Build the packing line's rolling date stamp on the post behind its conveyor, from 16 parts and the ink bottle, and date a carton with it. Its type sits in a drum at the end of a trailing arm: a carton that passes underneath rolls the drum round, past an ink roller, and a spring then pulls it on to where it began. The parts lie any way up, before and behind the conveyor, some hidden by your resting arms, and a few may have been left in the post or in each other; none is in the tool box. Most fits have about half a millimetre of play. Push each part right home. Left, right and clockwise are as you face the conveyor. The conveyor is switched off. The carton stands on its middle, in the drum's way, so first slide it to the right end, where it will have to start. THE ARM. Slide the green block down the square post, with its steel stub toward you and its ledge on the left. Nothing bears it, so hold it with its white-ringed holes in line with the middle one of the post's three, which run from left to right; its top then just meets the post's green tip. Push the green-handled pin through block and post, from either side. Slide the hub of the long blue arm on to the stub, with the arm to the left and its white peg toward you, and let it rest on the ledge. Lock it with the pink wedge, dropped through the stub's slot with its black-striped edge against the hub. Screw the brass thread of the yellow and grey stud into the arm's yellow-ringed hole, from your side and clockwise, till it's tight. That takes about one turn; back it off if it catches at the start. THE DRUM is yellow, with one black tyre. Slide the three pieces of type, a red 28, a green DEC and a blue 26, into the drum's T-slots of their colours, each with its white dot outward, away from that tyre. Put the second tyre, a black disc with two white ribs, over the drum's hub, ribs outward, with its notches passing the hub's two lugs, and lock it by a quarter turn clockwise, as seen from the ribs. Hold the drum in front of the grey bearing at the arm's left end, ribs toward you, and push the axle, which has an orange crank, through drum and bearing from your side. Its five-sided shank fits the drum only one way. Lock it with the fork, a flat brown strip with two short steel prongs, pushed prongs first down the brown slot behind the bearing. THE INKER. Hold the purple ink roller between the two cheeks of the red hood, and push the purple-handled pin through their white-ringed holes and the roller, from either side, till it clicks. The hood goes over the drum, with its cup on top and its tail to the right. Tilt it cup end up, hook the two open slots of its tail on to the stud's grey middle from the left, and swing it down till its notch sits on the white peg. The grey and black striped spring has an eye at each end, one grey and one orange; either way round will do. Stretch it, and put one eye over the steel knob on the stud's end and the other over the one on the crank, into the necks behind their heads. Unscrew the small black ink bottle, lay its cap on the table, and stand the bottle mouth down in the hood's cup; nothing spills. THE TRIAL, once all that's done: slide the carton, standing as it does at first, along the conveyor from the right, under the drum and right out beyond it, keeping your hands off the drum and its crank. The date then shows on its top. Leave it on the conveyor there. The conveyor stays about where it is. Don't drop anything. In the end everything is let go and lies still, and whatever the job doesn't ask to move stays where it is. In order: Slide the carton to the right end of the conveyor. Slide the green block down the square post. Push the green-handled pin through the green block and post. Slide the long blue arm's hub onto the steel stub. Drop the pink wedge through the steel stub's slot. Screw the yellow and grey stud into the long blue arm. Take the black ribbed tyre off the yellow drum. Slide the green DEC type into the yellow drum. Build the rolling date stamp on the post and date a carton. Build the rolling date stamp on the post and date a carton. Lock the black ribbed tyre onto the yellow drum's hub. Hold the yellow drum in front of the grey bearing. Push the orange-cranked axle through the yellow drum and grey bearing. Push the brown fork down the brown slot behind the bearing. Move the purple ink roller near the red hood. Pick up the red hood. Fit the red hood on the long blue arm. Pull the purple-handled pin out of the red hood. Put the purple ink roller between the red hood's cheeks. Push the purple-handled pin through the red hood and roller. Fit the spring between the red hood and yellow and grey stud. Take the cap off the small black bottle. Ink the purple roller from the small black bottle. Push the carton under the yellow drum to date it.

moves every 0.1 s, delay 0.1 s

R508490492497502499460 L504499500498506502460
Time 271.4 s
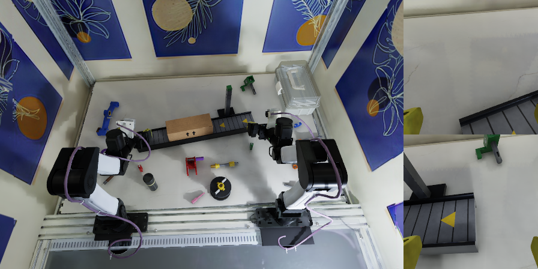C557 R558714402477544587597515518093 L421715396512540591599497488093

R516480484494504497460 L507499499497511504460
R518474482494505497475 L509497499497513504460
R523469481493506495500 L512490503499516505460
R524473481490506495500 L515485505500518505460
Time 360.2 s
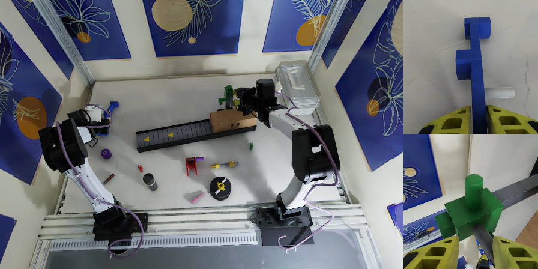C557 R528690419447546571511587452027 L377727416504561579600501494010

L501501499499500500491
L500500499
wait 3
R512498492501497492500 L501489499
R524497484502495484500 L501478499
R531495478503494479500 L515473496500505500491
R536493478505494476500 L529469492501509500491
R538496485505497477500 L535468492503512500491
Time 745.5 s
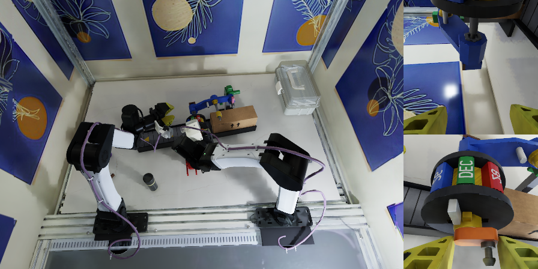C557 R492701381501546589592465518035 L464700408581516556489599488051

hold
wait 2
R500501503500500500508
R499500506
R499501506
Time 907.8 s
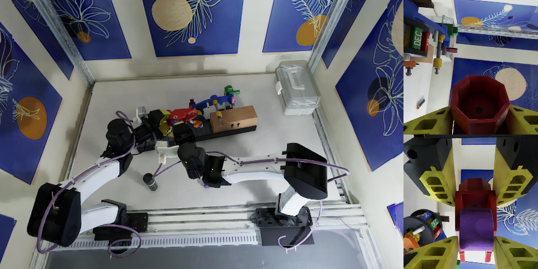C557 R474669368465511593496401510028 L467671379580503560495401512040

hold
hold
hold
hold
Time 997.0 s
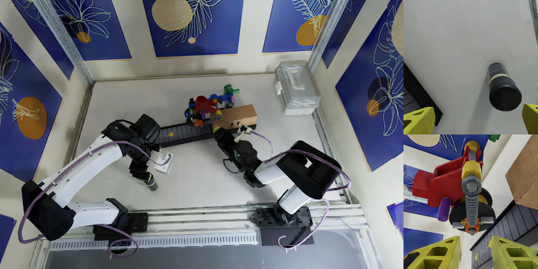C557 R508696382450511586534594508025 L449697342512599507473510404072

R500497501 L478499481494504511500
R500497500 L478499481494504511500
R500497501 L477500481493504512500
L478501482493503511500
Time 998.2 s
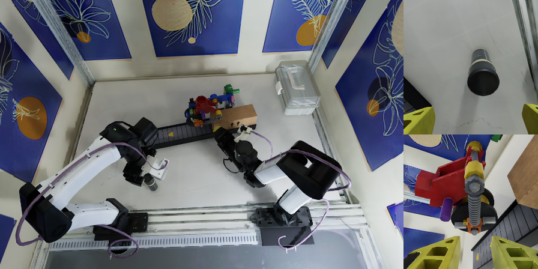C557 R508696382450510586534594509025 L443697337503600503468504405072

L496500496498500503500
L498500498
hold
hold
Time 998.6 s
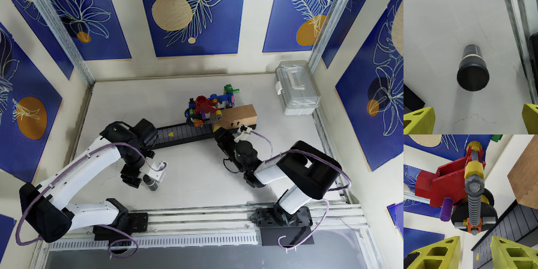C557 R508696382450510586534594509025 L441697335499600500468500405072

L502500501
L502500501
L502500501
L502500501
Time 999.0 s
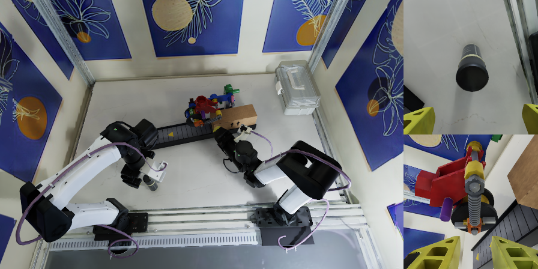C557 R508696382450510586534594509025 L441697335499600500467500406072

L502500502
L501499502
L501499502
L501499502
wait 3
L502511502
L503521502
L504524502
L503527501
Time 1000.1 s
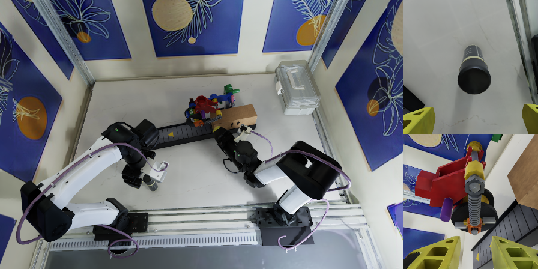C557 R508696382450510586534594509025 L442699335499600500468500405072

L504524503
L504523503
L504521502
L503516502
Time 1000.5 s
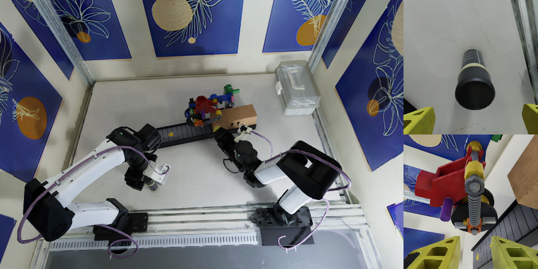C557 R508696382450510586534594509025 L442705335499600500468500405072

L502515501
L502515500
L501517499
L501518499
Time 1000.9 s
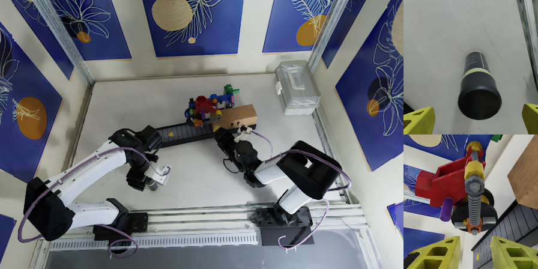C557 R508696382450510586534594509025 L443707336499600501469501405072

L501517499
L501513499
L501510499
L500509499
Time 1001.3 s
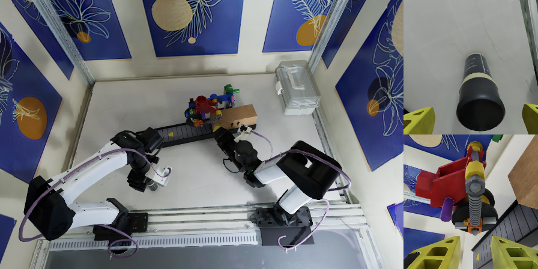C557 R508696382450510586534594509025 L443710336499600501469501405072

L500508498
L500508498
L500507498
L500504499
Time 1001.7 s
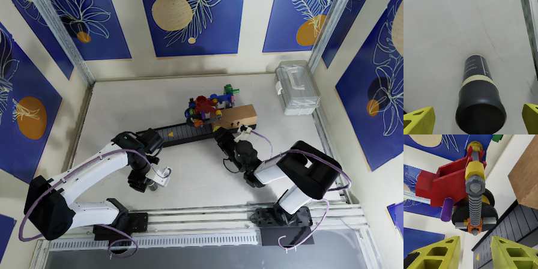C557 R508696382450510586534594509025 L443711336499600501468500405072

L500502500
hold
hold
hold
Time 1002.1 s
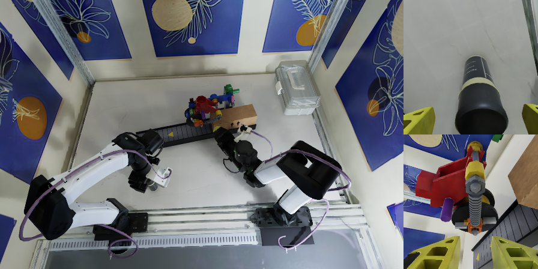C557 R508696382450510586534594509025 L443712336499600501468501405072

hold
L500500499499500500460
L500500499499500500460
L500500499499500500473
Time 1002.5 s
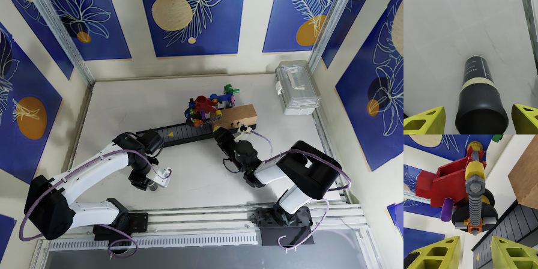C557 R508696382450510586534594509025 L443712336499600501468501405045

L499500499499500500490
L500500499499500500491
L500500499499500500491
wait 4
L500496499
L500492499
L500489499
L500485499
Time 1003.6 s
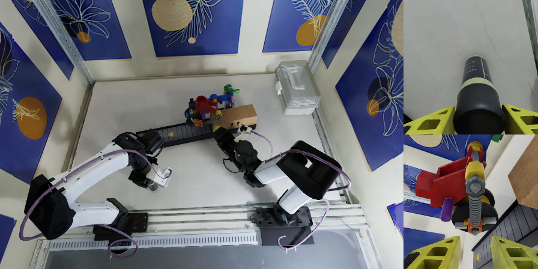C557 R508696382450510586534594509025 L443712336499600500468500405036

L500485499
L500487499
L500491498
L500492498
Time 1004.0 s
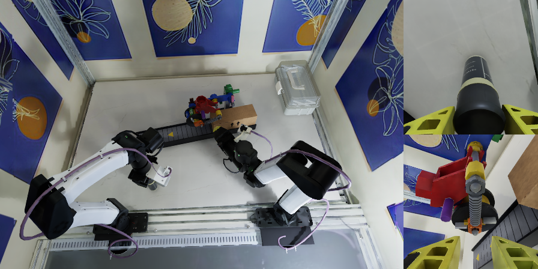C557 R508696382450510586534594509025 L443710336499600500468500405036

L500492499
L500492499
L501492499
L501494499
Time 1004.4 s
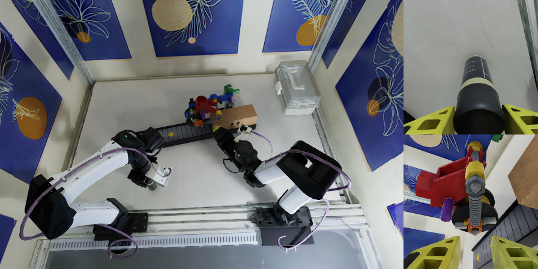C557 R508696382450510586534594509025 L443709336498600499468499405036

L500497499
L500498500
hold
hold
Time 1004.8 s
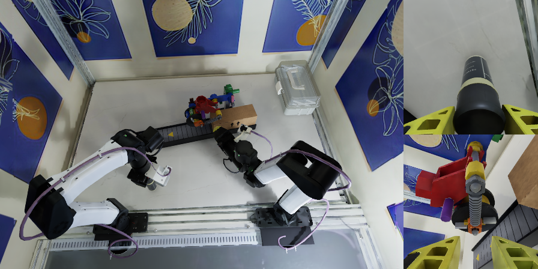C557 R508696382450510586534594509025 L443708336498600499468499405036

hold
hold
hold
hold
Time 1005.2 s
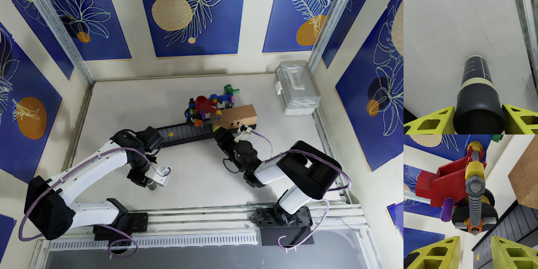C557 R508696382450510586534594509025 L443708336499600500468499405036

R503497498493498503540
R506493497485496505540
R508491496479494507527
R507499494474491506506
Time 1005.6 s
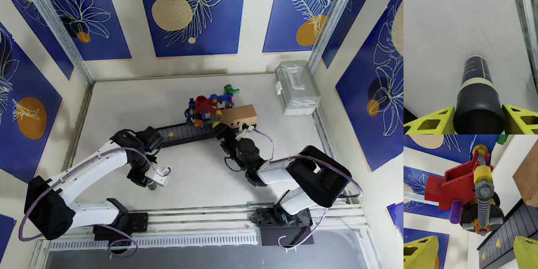C557 R509690382449509585528596507065 L443708336499600500468499405036

R504517491469489503500 L503490501501501499490
R503529488465487501500 L505479501502503498490
R502529486465487501500 L517475507505508495490
R503522485467487502500 L527478510507512494490
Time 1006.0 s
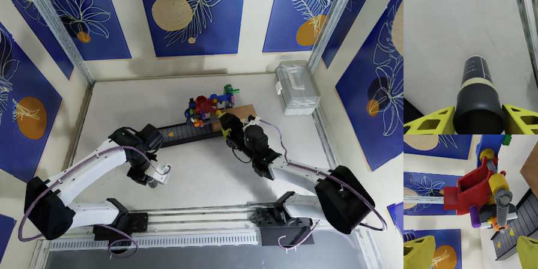C557 R512684382442521579521597490069 L444704337501600502467503406036

R501519485473489502500 L525487507506512495490
R501517483473490503500 L528490511507513494490
R502514481473490504500 L533490517509514493490
R503511484477492504500 L533492518509512493490
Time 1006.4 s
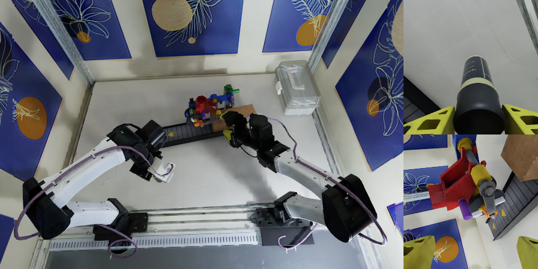C557 R514685381435535568519593470069 L451698339507599508456511411036

R504506483477491505500 L539490522511514491490
R504506482475491505500 L542489524512515490490
R503505483478492504500 L539490523512513491490
R502505482477491505500 L543488525513514490490
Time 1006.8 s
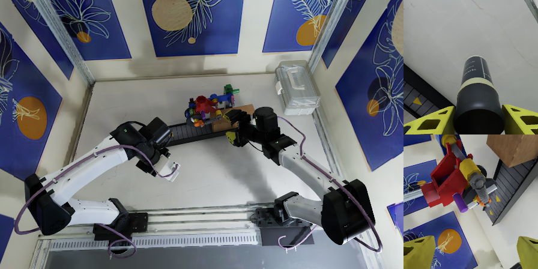C557 R516683379430543557517588455069 L459694342515598514444520419036

R503508480474491505500 L546486525514515489490
R503509483476492505500 L542488524513513490490
R503508483475492506500 L546485525514514489490
R503509481473491506500 L548484526515515488490
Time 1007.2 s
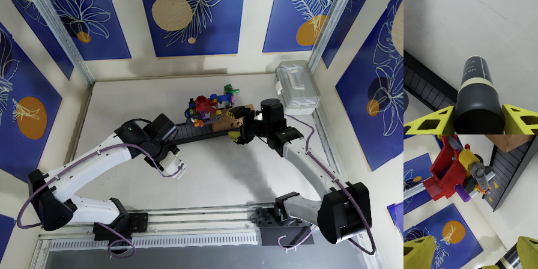C557 R518680377425546547515582444069 L468690346524595521436531430036

R503509482475492506500 L545485524514513489490
R503506482474492507500 L548483526516514488490
R503505479473491508500 L551481527517515487490
R502505482475492507500 L547482525515513488490
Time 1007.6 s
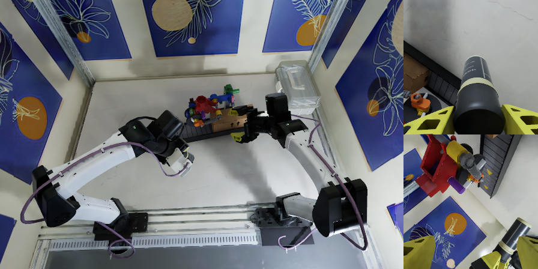C557 R520678375420549535514572432069 L477687350533591526429542443036

R503503481475491507500 L550480526516513487490
R503502479474490508500 L552477526518514486490
R503503481476491507500 L548479524516512487490
R503503479475491508500 L549477524517513487490
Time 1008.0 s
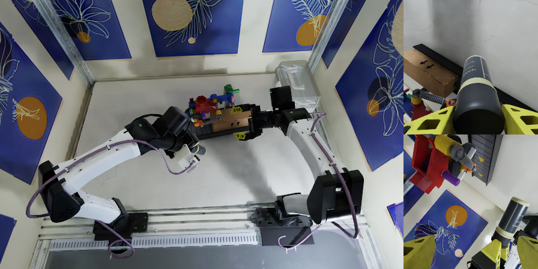C557 R522675374416549523513560421069 L486683355542585531426552458036

R502502478475491508500 L548477524517512487490
R503501480476492508500 L548476524517512487490
R501502481480494507500 L540480520514509488490
R499504481484495506500 L536481519513508489490
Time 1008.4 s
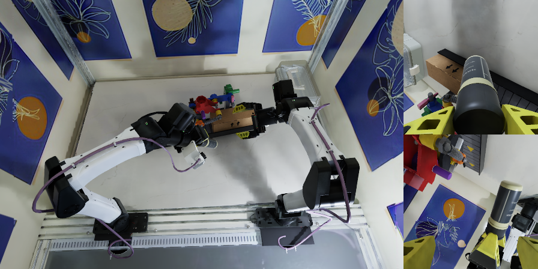C557 R523674372413549512516549414069 L495680359551579534425560472036

R498505484487496505500 L534481517512507489490
R498504488488497504500 L534482517512506489490
R499504491489498504500 L533482516511506489490
R499504492490498504500 L531483515510505490490
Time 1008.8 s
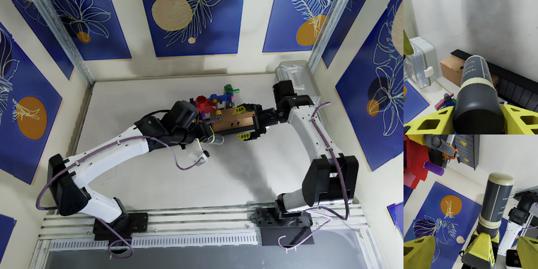C557 R523674370412548508517546413069 L499678361555575536426564481036

R499505492491499503500 L529483515510504490490
R499503493493499502500 L529483514510504490490
R500501495496500501500 L528484514509504490490
R500502497 L527485513508503490490
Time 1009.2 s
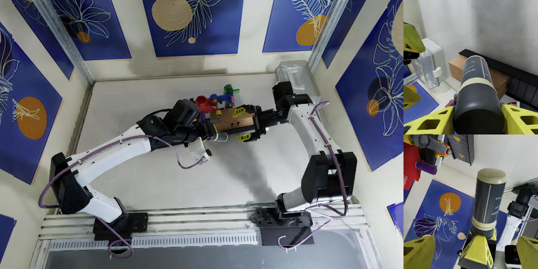C557 R523674369411546503517540410069 L502676362558572537426566487036

L524486513507502491490
L522486512507502491490
L520487511506501492490
L520487511506501492490
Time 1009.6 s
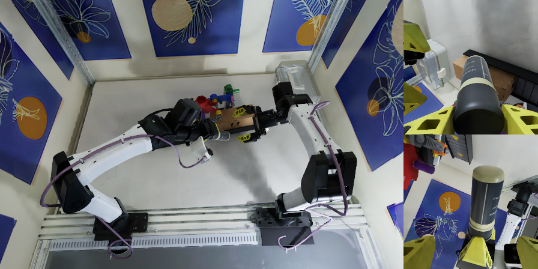C557 R523674368411545503517539410069 L504676363560571537427567489036

L519488511506500492490
L519488510506500492490
L517489509505500493490
L513489508505500493490
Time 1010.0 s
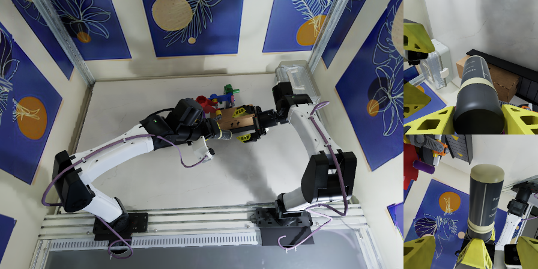C557 R523674368411545503517539410069 L506675364561570537428568491036

L509489508504500494490
L506490506503499495490
L504494504502499497490
L501497502
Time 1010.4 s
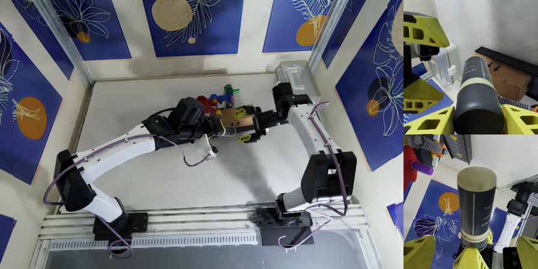C557 R523675368411545503517539409069 L509673365565565539431572494036

hold
hold
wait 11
R491504501
R483507502
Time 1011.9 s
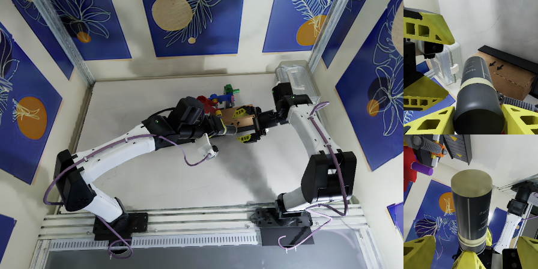C557 R523675368411545503517538409069 L509672366565564540432573494036

R482508503501500499500
R480505504
R483503506503500499500
R485502505503500499500
